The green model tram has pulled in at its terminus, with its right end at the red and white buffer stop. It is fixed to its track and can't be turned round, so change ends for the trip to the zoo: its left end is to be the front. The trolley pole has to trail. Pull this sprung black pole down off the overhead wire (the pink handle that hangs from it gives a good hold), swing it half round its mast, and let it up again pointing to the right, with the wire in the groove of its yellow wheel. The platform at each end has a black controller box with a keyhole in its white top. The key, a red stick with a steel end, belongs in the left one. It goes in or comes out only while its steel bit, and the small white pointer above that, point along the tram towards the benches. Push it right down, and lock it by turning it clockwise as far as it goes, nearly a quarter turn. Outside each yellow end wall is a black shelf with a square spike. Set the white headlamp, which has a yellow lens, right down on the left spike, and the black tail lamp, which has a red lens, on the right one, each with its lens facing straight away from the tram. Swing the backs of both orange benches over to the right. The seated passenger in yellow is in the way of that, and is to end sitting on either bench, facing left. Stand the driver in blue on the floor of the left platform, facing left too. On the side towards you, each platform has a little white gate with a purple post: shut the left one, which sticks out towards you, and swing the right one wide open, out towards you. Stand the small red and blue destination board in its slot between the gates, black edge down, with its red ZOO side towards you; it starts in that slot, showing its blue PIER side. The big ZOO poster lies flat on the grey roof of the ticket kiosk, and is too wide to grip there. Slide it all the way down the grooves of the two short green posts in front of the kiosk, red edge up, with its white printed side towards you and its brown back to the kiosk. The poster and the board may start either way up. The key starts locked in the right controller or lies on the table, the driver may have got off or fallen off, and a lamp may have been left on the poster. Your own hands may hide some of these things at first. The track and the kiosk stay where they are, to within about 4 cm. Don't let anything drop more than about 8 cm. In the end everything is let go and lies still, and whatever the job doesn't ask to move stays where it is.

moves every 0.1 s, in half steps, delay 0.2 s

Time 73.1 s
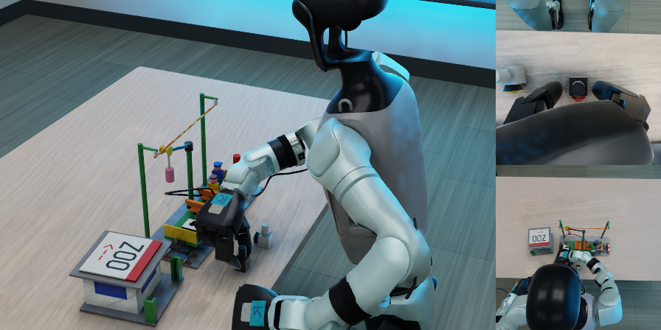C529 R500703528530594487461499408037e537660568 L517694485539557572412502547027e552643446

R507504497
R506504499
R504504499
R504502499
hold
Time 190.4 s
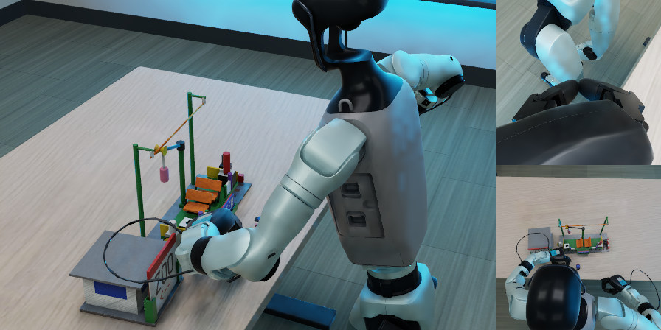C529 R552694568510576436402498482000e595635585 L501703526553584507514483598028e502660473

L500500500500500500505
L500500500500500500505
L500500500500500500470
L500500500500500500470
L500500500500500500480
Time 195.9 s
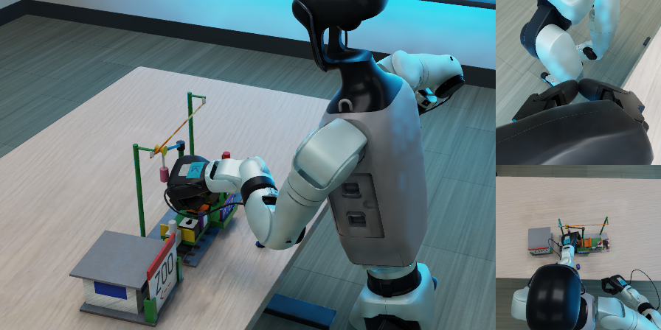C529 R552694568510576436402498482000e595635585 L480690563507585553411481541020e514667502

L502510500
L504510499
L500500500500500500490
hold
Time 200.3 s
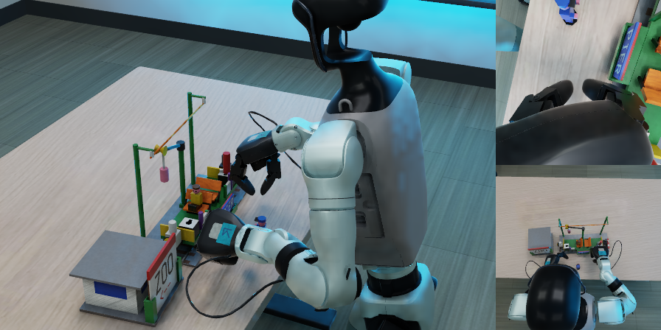C529 R505693571502597478401505512012e568661580 L499696532520566572416473547032e533667464

R442458484494532509506 L546502372510498469505
R463472491496520507505 L545494368505496473505
R480482498501510504505 L541486365503494476505
R493490503504502503505 L541476363496494479505
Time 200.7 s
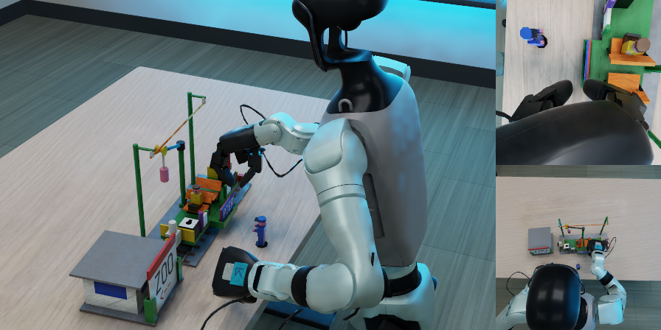C529 R495687568493596474405502530013e558664575 L509698511533560573414489549032e539655450

R492488500503500505505 L539470363494494480505
R490486500505500507505 L520476410496494489505
R490486500505500507505 L501486455499494496505
R492488500503500505505 L493496486500494500505
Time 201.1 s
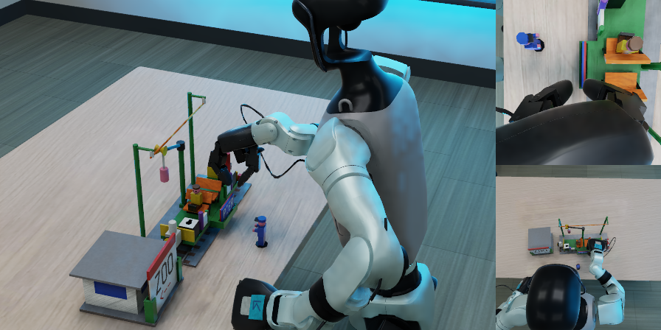C529 R495686568493596474406502534013e556664575 L518695489541557571413502549032e542640442

R494492499501498504505 L499500485496494497505
R496496499500500502505 L499502485496494497505
R498498500500500500505 L498502487496494497500
R500500500500500500505 L498502489
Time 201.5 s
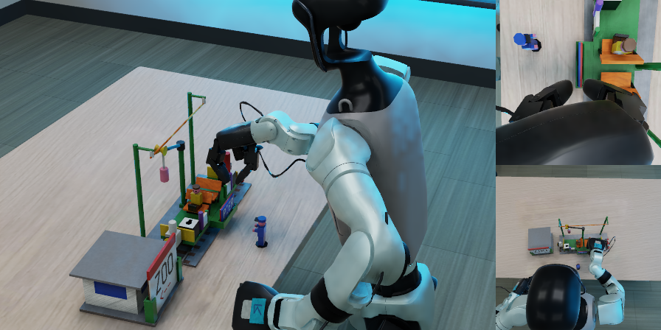C529 R494685568491597475406500534013e555664575 L517694487541557572413501549032e542638442

R500500500500500500505 L500500492
R500500500500500500505 L501500496
R502502500500500500505 L500500498
R500502500500500500505
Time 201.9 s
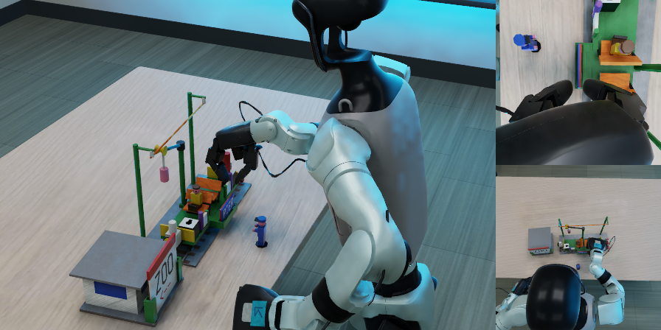C529 R494685568491596475406499533013e555664575 L517694485540557572412503547032e542637442

R500502500500500500505
R499518496500500500505
R498534491498500500505
R500534492498500498505
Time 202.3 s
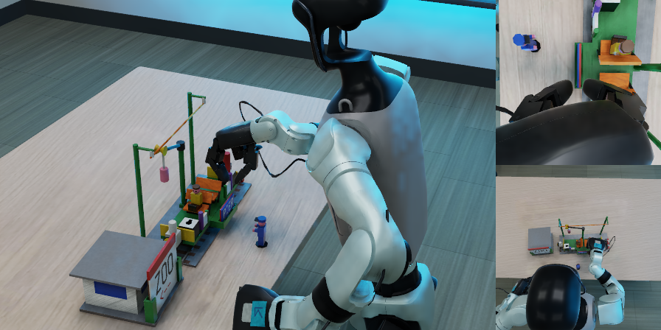C529 R493685568490596476406499533013e555664574 L517694485540557572411503546032e542637441

R500530492498500498505
R499528494500500498505
R500530490498498498505
R500524492498498498505
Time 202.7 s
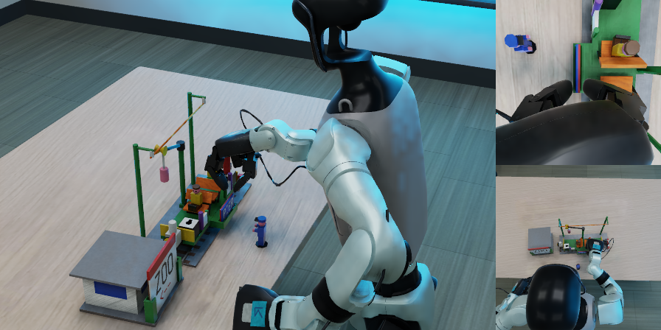C529 R493690567489596476406498534013e556666572 L517694485540557572411503546032e542637441

R500520492498498498505
R502520492498500498505
R502522492498500498505
R502522490498498498505
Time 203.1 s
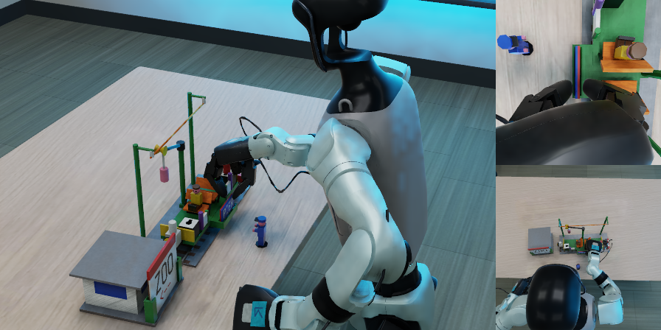C529 R492693566490597476406498534013e556666571 L517694485540557572411503546032e542637441

R502520492498498498505
R501514494498498498505
R501508494496498499505
R503504495496498499505
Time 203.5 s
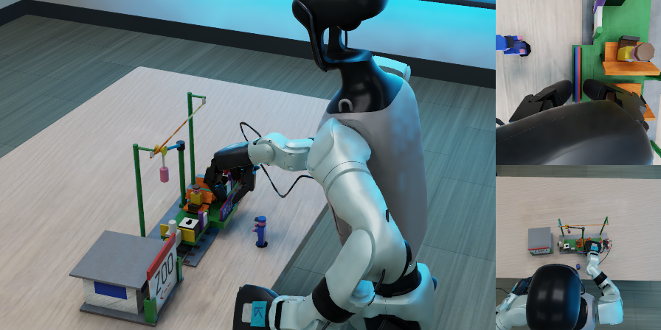C529 R492696566490597476406498534013e556667570 L517694485540557572411503546032e542637441

R503504496498500500505
R501502496498500500505
R501502496498500500505
R501502496498500500505
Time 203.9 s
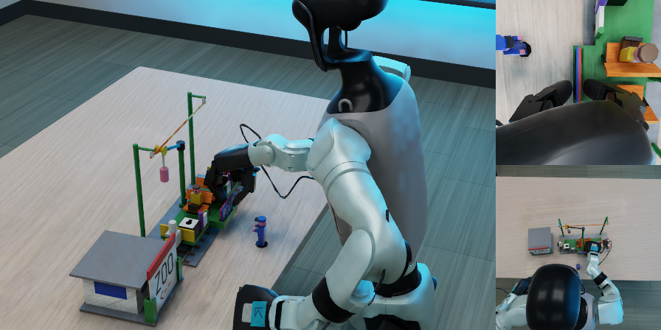C529 R492696565490596476406499533013e556667569 L517694485540557572411503546032e542637441

R500502498498500500505
R500502498500500500505
R502502500500500498485
R502502500500500498485
R502500500500500498491
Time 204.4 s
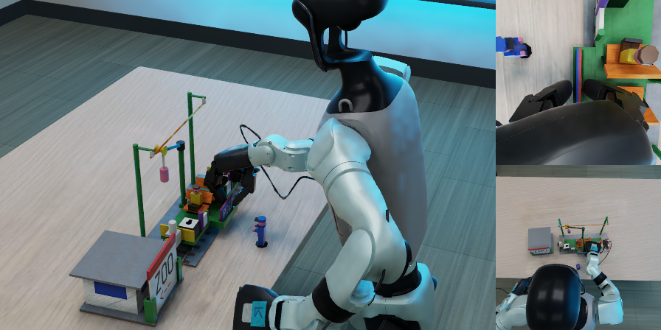C529 R492696565490596475406499533012e556667569 L517694485540557572411503546032e542637441

hold
hold
hold
hold
hold
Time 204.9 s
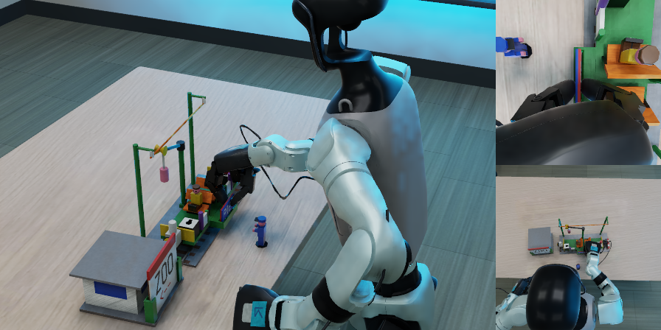C529 R493696565490596475406499534005e556667569 L517694485540557572411503546032e542637441

hold
hold
R500490500
R500480500
R500472500
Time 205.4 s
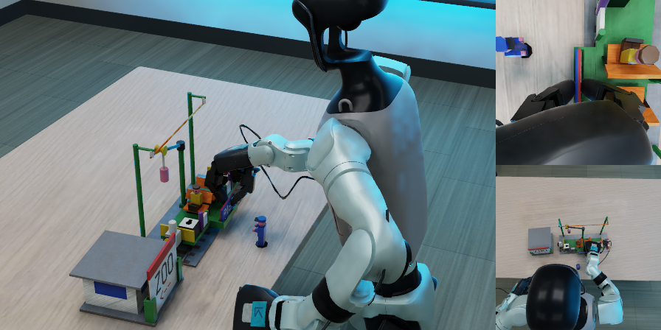C529 R493696565491596475406500533005e556667569 L517694485540557572411503546032e542637441

R498468500
R496476499
R494484501
R496492501
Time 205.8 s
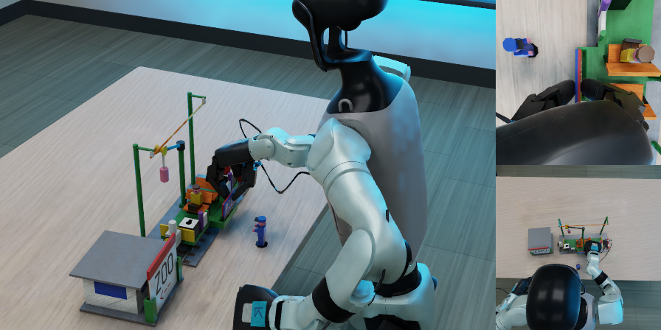C529 R493693565493596474406502533005e556666571 L517694485540557572411503546032e542637441

R494494501
R494494501
R494494501
R496496501
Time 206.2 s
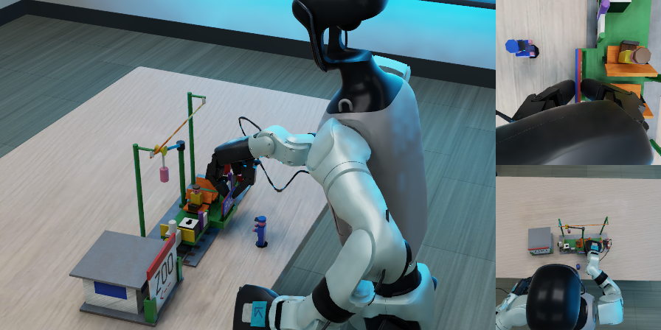C529 R493692565492596474406502533005e555666571 L517694485540557572411503546033e542637441

R496496501
hold
hold
hold
hold
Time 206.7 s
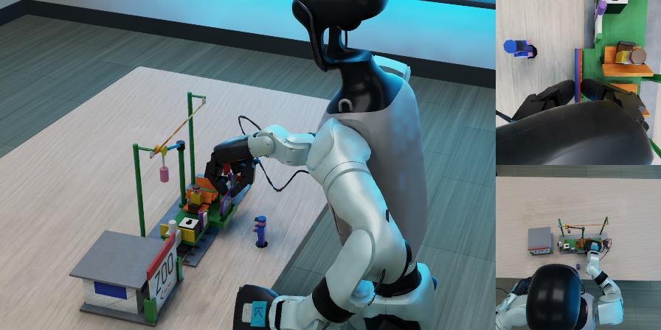C529 R493691565491596475406500533005e555666572 L517694485540557572411503546033e542637441

R507496483507472497498
R516490462511444496498
R514494438516422493498
R507498422512416492498
R502504419511416494498
R502508419511416494498
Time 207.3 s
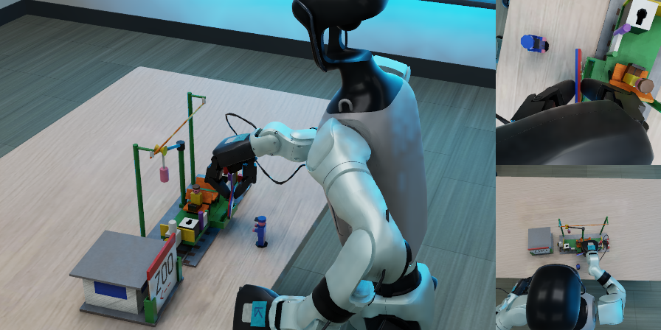C529 R494690560499598481400499503005e556664576 L517694485540557572411503546033e542637441

R500514418511418496498
R501516423511418498498
R506520430507424497498
R509520433503428496498
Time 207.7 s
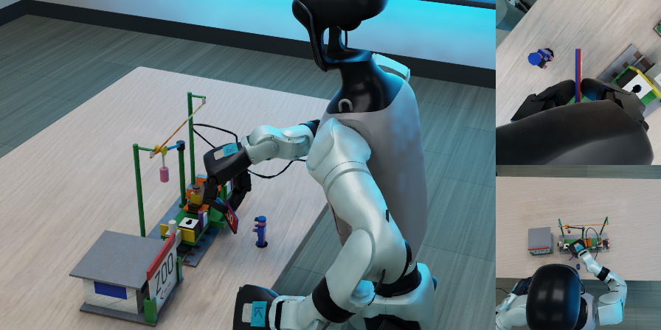C529 R493689548505599490408501461005e551661578 L517694485540557572411503546033e542637441

R513520445497442493498
R513518458495454493498
R513518466492464490498
R512518470490468490498
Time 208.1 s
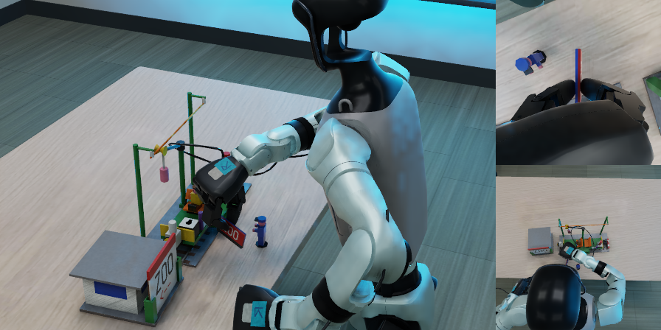C529 R494692537507600498435503424005e543657579 L517694485540557572411503546033e542637441

R515522474489474485498
R515522476487476483498
R516524479484480480498
R516526481480484478498
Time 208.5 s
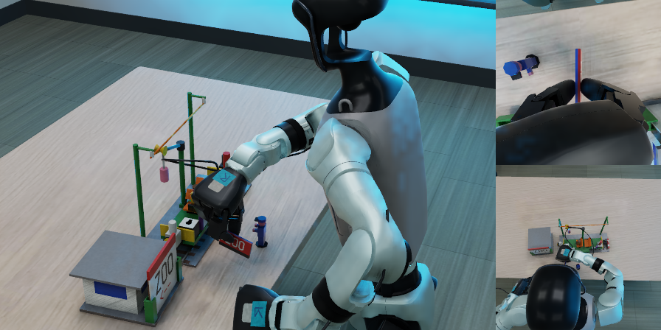C529 R495695533512599496451503413005e539656577 L517694485540557572411503546033e542637441

R513518488485492483498
R505506495490498490498
R501498496495500495498
R498496498
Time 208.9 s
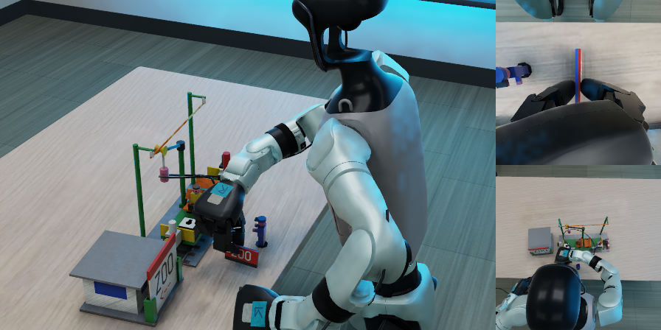C529 R498699530521597491460500408005e536656575 L517694485540557572411503546033e542637441

R498496500
R498494498495502497498
R498496500
hold
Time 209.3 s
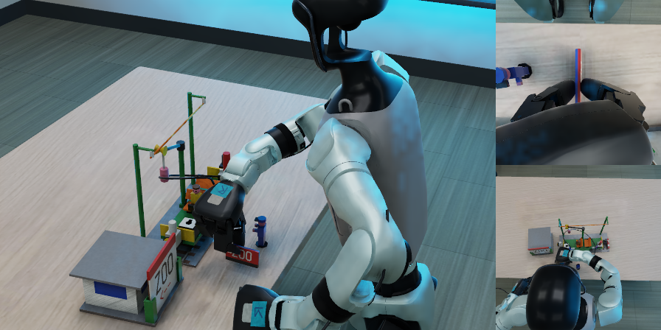C529 R498700530523597490460500408005e535655575 L517694485540557572411503546033e542637441

hold
hold
hold
R498506500
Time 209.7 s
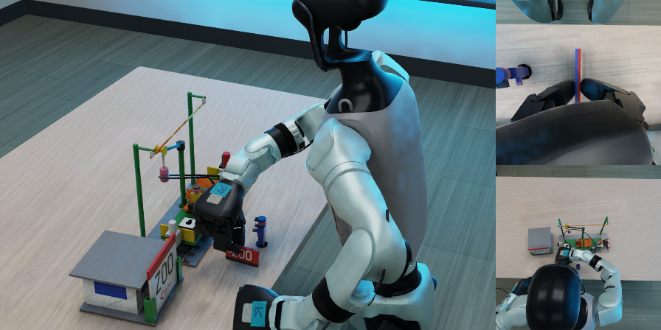C529 R498699530524596489460499408005e535655574 L517694485540557572411503546033e542637441

R500512500
R500512500
R502514500
R502518500
R502516502
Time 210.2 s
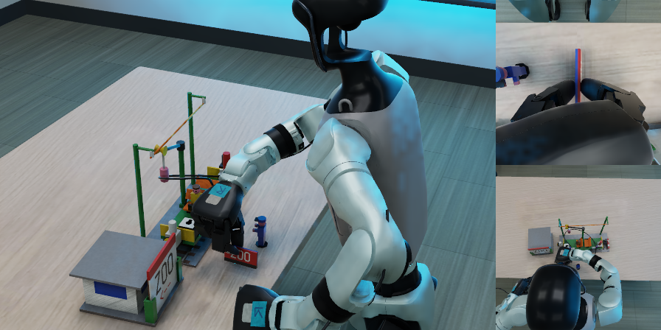C529 R497700530524596487459498409005e535655574 L517694485540557572411503546033e542637441

R504516503
R504518503
R504516501
R504512501
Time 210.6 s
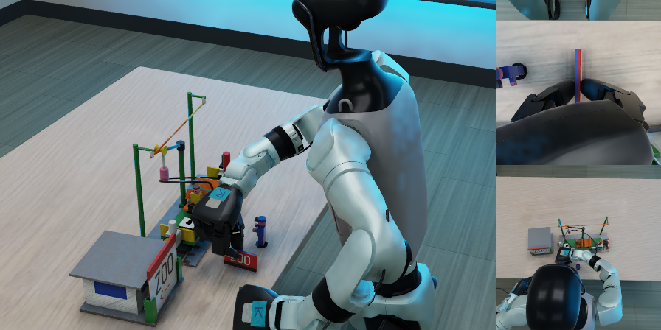C529 R497702530523596487459498409005e535656573 L517694485540557572411503546033e542637441

R500500500500500500498
hold
hold
hold
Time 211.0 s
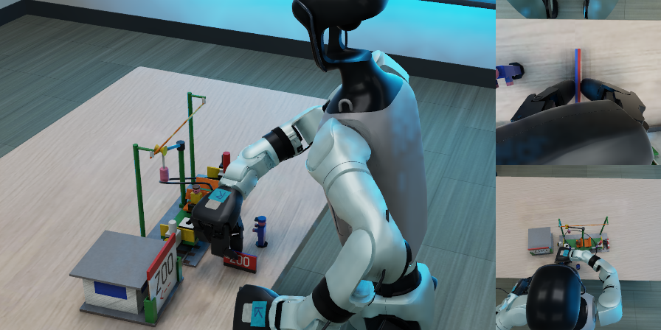C529 R497702529523596486459496409005e534656573 L517694485540557572411503546033e542637441

hold
R500502500500500500522
R500502498500500500522
R500502500500500500516
R502502500500500500511
R502502500500500500509
R502502500500500500507
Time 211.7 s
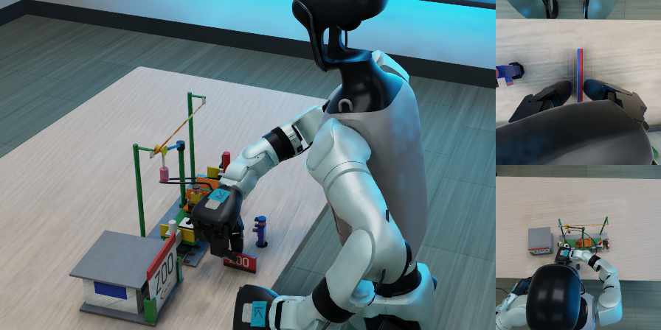C529 R497702529523596486459496409013e534656573 L517694485540557572411503546033e542637441

R500500500500500500506
R500500500500500500505
R502500500500500500505
R502500500500500500505
R500500500500500500505
R498500500502500500505
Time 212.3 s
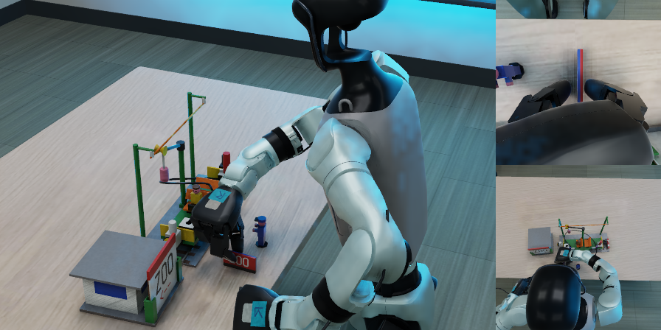C529 R497702529523596486459496409017e534656573 L517694485540557572411503546033e542637441

R500500500502500500505
R500500502502500500505
R500500500500500500505
R500500500500500500505
